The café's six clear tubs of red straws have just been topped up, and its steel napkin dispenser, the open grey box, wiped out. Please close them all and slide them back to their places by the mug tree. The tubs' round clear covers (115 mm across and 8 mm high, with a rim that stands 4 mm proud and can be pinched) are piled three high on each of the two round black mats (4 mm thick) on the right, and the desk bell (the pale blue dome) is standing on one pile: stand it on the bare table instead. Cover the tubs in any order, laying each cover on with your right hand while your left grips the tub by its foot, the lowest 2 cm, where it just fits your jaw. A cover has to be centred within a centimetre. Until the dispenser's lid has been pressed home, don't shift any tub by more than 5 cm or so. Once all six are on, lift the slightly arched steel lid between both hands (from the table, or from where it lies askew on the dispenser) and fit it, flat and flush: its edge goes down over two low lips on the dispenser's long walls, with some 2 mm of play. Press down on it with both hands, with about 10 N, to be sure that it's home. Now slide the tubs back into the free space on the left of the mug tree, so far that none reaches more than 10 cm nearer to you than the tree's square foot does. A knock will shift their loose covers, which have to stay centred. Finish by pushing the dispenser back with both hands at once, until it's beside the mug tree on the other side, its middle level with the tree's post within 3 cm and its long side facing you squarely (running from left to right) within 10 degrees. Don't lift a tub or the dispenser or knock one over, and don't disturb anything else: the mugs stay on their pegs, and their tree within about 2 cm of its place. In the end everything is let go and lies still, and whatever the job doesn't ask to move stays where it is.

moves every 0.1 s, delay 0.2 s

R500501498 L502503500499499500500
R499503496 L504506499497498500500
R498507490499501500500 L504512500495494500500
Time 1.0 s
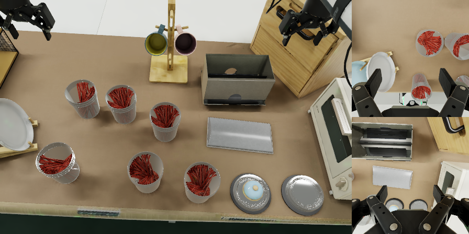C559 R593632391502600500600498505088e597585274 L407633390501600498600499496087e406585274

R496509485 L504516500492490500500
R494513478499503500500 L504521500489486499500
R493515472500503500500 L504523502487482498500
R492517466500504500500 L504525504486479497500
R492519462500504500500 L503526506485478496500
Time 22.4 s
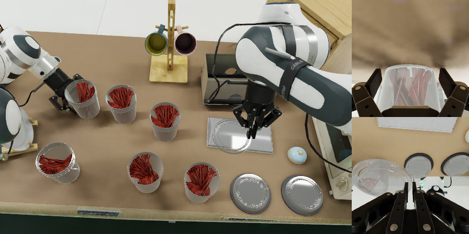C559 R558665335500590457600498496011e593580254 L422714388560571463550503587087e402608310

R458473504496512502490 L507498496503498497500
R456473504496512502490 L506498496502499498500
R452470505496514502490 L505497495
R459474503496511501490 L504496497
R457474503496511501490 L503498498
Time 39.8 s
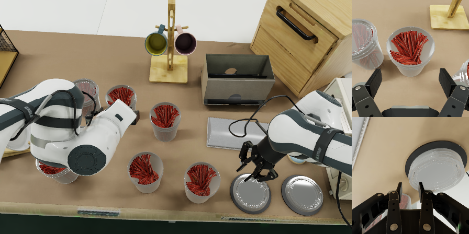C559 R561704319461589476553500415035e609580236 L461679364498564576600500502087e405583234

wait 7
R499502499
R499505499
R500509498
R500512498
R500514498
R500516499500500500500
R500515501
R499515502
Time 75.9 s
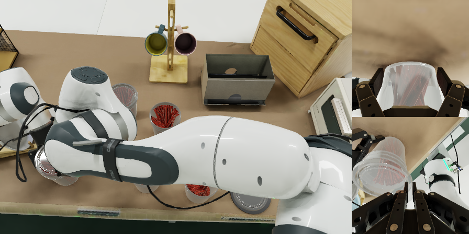C559 R426678311461589475555501416011e556597272 L418714325533576444586500551082e404585271

R493503501
R494502501
R495502501
R495499501
R496498501
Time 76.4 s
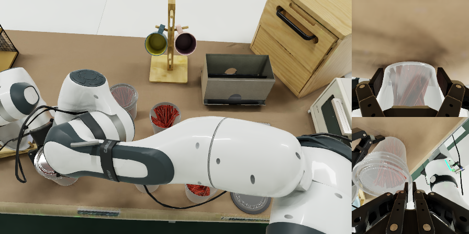C559 R425681311461589475554500416011e555598272 L418714325533576444586500551082e404585271

R496497500
R496496500
R496496500
R496496500
R497497500
R498498500
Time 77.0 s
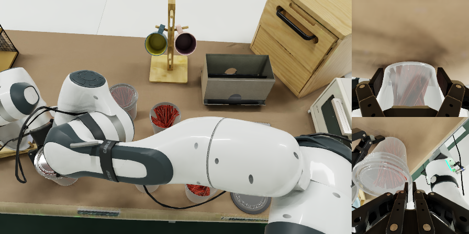C559 R424681311461589475554500416011e554599273 L418714325533576444586500551082e404585271

hold
hold
hold
hold
hold
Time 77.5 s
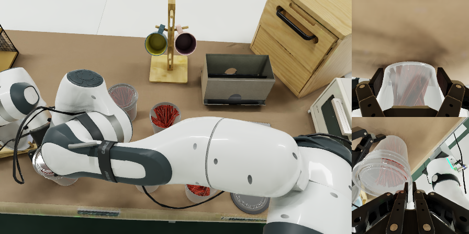C559 R423680311461589476552500415011e554599273 L418714325533576445586500551082e404585271

hold
hold
hold
hold
hold
R500502500
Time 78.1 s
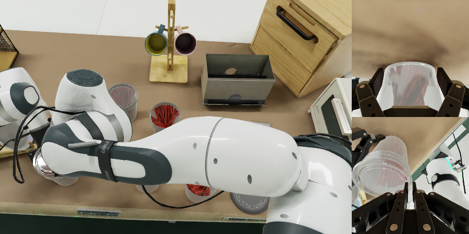C559 R423681311461589475553499415011e554599273 L418714325533576445586500551082e404585271

R500503499
R501506499
R501508498
R501507499
R501506499
R501504500
R501503500
R501503500
R501503500
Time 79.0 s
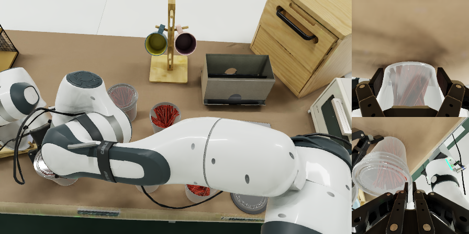C559 R423682311462589475553499415011e553600273 L418714325533576445586500551082e404585271

R501502500501500501514
R500501500501500501511
R500500500501500501511
hold
R501498500
R501496500
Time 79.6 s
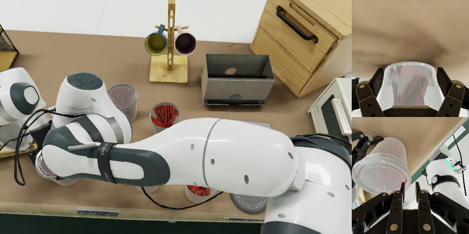C559 R423683311462589475552499415022e553600273 L418714325533576445586500551082e404585271

R501492500
R502488499
R505481499 L500500500500500500514
R509476499500498500500 L501500500500500500506
R520469499499497499513 L501500500500500500506
